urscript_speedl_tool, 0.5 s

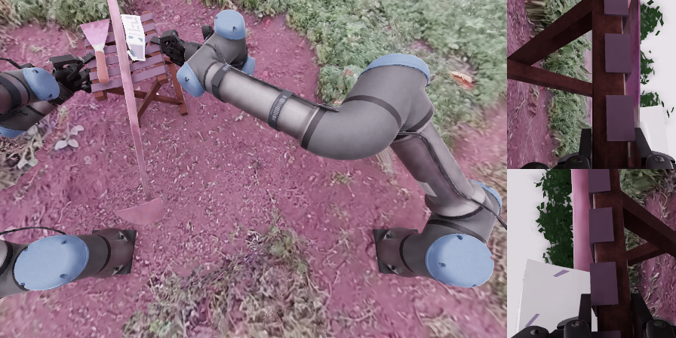R -309 537 566, -94 1 34, 1 100 0, 27. L -504 539 504, 67 0 74, 1 -100 0, 27. Camera 750, 0 96 27, 100 0 0

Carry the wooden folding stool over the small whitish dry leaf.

speedl(in_tool([-0.001, 0.005, -0.001, 0.00, 0.00, 0.00]), a=5) # right
rq_move(255) # right
speedl(in_tool([-0.001, -0.005, 0.000, 0.00, 0.00, 0.00]), a=5) # left
rq_move(255) # left
